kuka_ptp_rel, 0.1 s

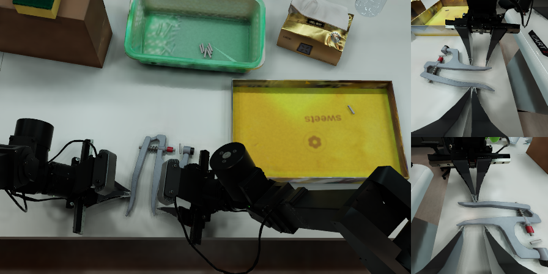R joints 45 110 42 26 -29 -25, 234 60 12, 10 82 -57, 99 -12 1, 35. L joints -4 98 39 -23 56 85, 245 139 16, -1 -83 -56, -100 2 -1, 0. Camera 3 3 850, 39 -2 -92, 0 -100 2

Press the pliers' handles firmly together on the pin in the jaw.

R: PTP_REL {A1 0.05, A2 0.07, A3 -0.04, A4 0.27, A5 0.00, A6 0.13}
L: PTP_REL {A1 0.09, A2 0.09, A3 0.06, A4 -0.12, A5 0.21, A6 0.35}
